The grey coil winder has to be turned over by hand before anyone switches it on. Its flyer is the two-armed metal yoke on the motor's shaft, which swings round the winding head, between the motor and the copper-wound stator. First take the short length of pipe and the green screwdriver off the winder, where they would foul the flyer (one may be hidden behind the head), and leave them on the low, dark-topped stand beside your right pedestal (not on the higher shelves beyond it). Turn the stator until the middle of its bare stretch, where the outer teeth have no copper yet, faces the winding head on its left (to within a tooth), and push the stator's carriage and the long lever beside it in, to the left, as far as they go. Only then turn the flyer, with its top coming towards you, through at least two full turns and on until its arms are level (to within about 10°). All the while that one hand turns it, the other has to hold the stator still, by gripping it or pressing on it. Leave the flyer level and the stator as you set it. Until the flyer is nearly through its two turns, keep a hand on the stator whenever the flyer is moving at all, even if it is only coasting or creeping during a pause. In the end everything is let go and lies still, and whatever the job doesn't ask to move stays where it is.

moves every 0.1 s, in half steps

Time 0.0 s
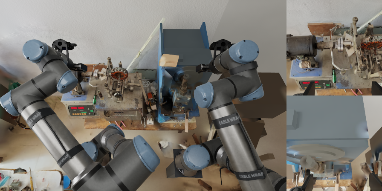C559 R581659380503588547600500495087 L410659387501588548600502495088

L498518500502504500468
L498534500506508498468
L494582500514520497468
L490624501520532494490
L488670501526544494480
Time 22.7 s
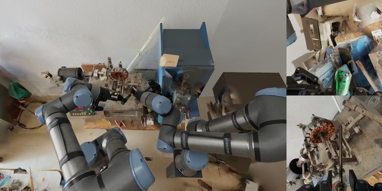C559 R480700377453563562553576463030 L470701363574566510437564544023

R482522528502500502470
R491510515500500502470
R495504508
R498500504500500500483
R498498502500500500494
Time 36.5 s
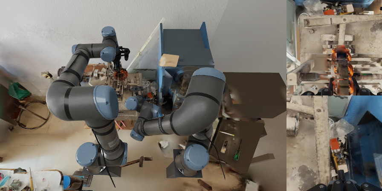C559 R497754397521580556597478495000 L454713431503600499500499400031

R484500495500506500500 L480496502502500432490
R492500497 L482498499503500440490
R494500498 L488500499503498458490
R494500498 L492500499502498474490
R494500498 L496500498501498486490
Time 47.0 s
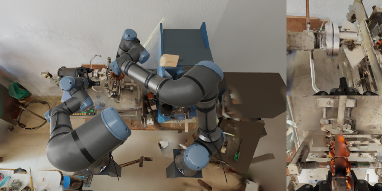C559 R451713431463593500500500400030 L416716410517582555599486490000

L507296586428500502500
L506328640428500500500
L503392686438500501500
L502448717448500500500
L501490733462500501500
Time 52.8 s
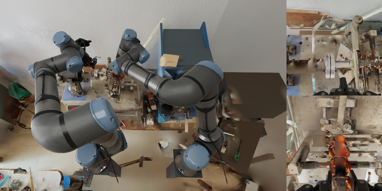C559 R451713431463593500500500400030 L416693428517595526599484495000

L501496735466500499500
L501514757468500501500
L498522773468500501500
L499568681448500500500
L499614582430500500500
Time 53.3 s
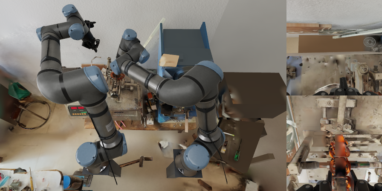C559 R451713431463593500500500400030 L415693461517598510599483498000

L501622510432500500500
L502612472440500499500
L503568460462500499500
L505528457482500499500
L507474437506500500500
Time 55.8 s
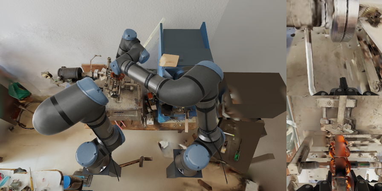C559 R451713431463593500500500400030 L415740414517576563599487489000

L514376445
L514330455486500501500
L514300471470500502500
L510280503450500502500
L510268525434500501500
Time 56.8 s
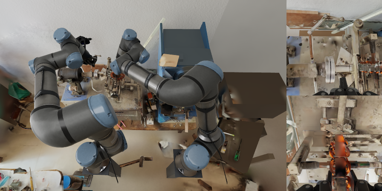C559 R451713431463593500500500400030 L416693427517595526599483496000

L502516743470500500500
L501528761472502500500
L501532779470502500500
L499574685448502500500
L499616582426500500500
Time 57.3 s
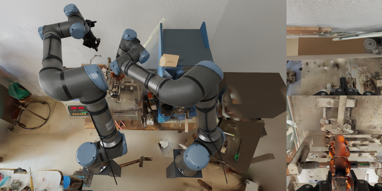C559 R451713431463593500500500400030 L415695466517598509599483498000

L501622508426500500500
L501612468434500499500
L503578466454500500500
L504550476472500500500
L503528486486500499500
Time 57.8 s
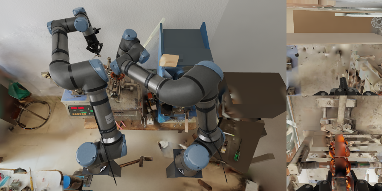C559 R451713431463593500500500400030 L414710466517596477598483504000

L503516494492500501500
L504510498
L502506500
L502504502
hold
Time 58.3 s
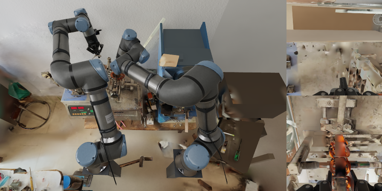C559 R451713431463593500500500400030 L415712465517595474599483505000

hold
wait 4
L501484490506500500500
L500470478510500499500
L504426446522500500500
L503388417532500499500
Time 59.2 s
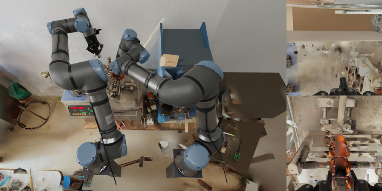C559 R451713431463593500500500400030 L415710464517596476599483504000

L504370373544500500500
L504364335550500502500
L505398297556500501500
L505432269558500501500
L506492257560500501500
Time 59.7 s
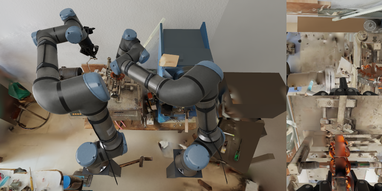C559 R451713431463593500500500400030 L416691438517598503599483499000

L506544253562500501500
L505610273564500501500
L507660297564500501500
L510708349564500501500
L511738395562502501500
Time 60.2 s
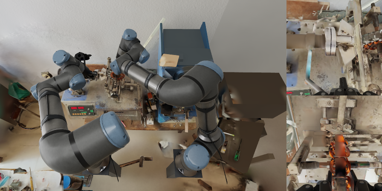C559 R451713431463593500500500400030 L416707407517592536598484494000

L505740467560500501500
L500730524558500501500
L496684550548500500500
L495642563538500499500
L496596550526500500500
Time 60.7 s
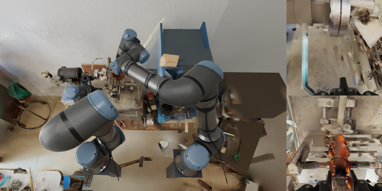C559 R451713431463593500500500400030 L415738409517579559598486489000

L499558532516500499500
L501516510510500499500
L503486492
L507430465
L510380445
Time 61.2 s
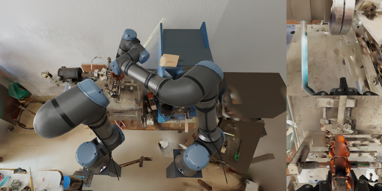C559 R451713431463593500500500400030 L415740410518575563598487489000

L513336459486500501500
L512304477472500502500
L509286507454500502500
L508274529440500503500
L508290578434500501500
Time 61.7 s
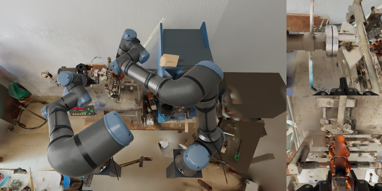C559 R451713431463593500500500400030 L416712410517585550598485491000

L506312622430500502500
L504366668436500501500
L503416702444500501500
L500464723456500500500
L501496733466500501500
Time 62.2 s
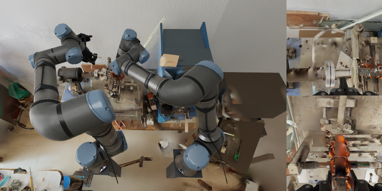C559 R451713431463593500500500400030 L416692435517596521598483496000

L499512753468500501500
L498520771468500501500
L497566679448500500500
L496610579430500500500
L498620506432500500500
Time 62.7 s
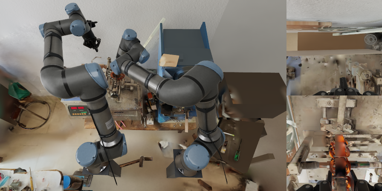C559 R451713431463593500500500400030 L415698466517598499598483500000

L499610468440500499500
L500566456462500499500
L500524454482500499500
L503470436504500500500
L505430417522500500500
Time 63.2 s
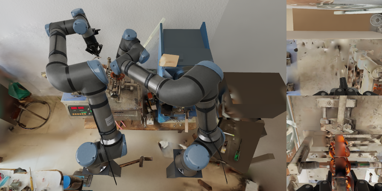C559 R451713431463593500500500400030 L415707459518597481598483503000

L504402379538500501500
L505394347548500502500
L505420313554500502500
L505448291558500501500
L504504281560500501500
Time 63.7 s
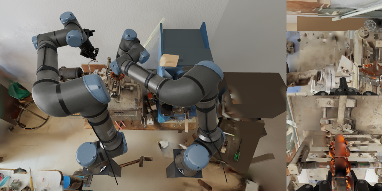C559 R451713431463593500500500400030 L416694436517598505598483499000

L504550281562500501500
L504608305562500501500
L504652331562500501500
L501680390558500501500
L499694436554500500500
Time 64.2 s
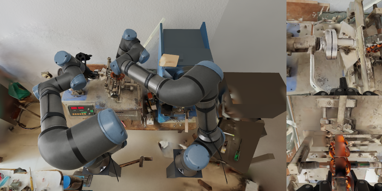C559 R451713431463593500500500400030 L415709410517592536598484493000

L498664474542500501500
L498632496532500499500
L498586502520500500500
L498552502512500499500
L500512496506500500500
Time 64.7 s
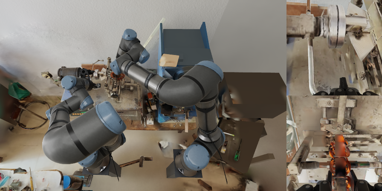C559 R451713431463593500500500400030 L415728408518585550598485491000

L501484492
L501442486
L500408480
L499402482
L499408484
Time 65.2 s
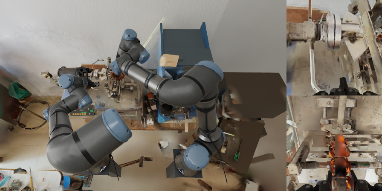C559 R451713431463593500500500400030 L415719407518584551598485491000

L499434488
L499458492
L500476494
L500488498
L498494498
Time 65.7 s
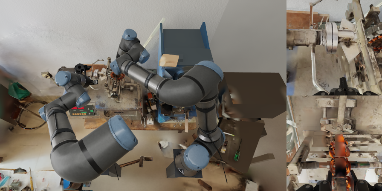C559 R451713431463593500500500400030 L415713405518584551598485491000

hold
hold
hold
hold
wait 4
R498502498498500500518 L502490494500500500540
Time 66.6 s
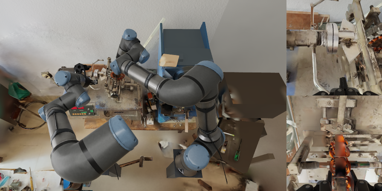C559 R451713431463593500500500400030 L415712405518584551598485491000

R498502496498500500518 L503478486500500500540
R498502496498500500518 L501450468500500500540
R498502496500500500518 L500422454500500500540
R502486498500500498514 L499402440500500500540
R506470500 L500390432500500500534
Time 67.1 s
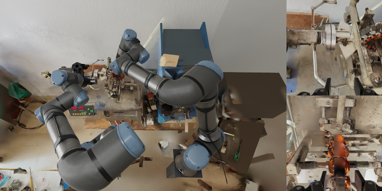C559 R451713431463593500500500400048 L415705400518584551598485491040

R518432501501500492500 L501400438500500500520
R526394502501500488500 L502416448502500500519
R534366501501500484500 L503442464502500500512
R538350501501500482500 L502464478
R534364501501500484500 L501480488
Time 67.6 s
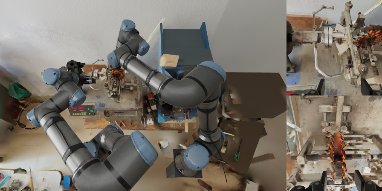C559 R455698431469595499500499400048 L415694393518584551598485491060

R530382500501500486500 L502488494
R522418500501498492500 L500494498
R514446501 L500496500
R508468499
R506482502
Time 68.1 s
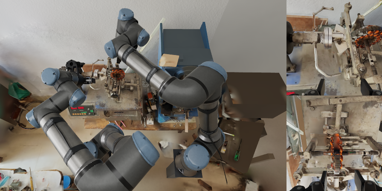C559 R457687431473596499500499400048 L415692393518584552598485491060

R504488502
R504492502
R502494502
R502496502
hold
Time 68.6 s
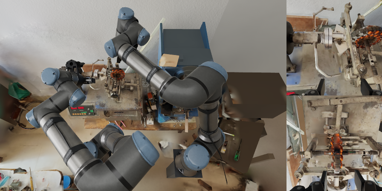C559 R458686431473596499501500400048 L415692393518584552598485491060

hold
hold
hold
hold
hold
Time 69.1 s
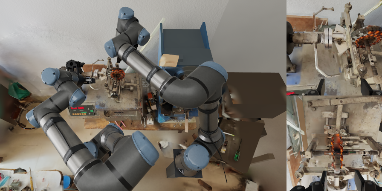C559 R458686431473596500501500400048 L415693393518584552598485491060

hold
hold
hold
hold
hold
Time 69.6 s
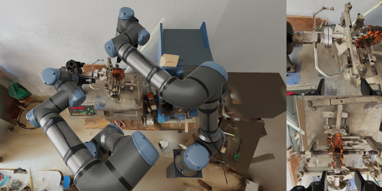C559 R458686431473596500501500400048 L415693393518584552598485491060

hold
hold
hold
hold
hold
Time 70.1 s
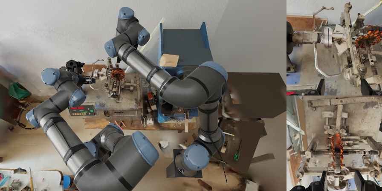C559 R458686431473596500501500400048 L415693393518584552598485491060

done
